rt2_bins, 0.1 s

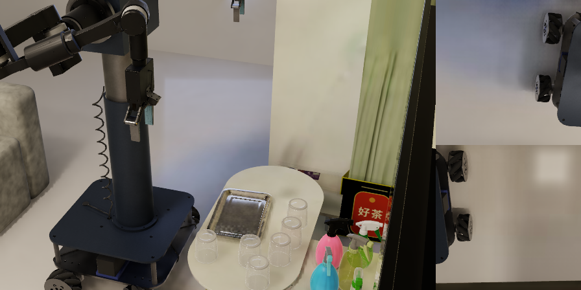R 345 -493 592, -2 0 -100, 1 -100 0, 84. L 346 493 598, 0 0 -100, 7 -100 0, 84. Base. Camera 970 -1807 1408, -25 82 -51, 95 30 0

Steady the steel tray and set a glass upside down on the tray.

0 128 128 128 128 128 128 0 128 128 128 128 128 128 0 131 130 128
